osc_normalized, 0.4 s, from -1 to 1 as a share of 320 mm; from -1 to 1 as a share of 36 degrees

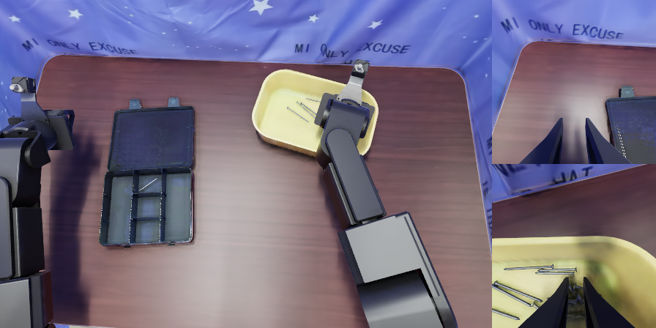R 593 -188 33, 54 -19 -82, -28 -96 3, 15. L 519 387 101, 75 6 -66, 7 -100 -1, 23. Camera 232 -24 723, 31 6 -95, 7 -100 -4

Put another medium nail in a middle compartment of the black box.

[0.000, 0.002, -0.006, 0.009, -0.020, 0.001, 0.68, 0.000, 0.000, 0.000, 0.000, 0.000, 0.000, 0.53]
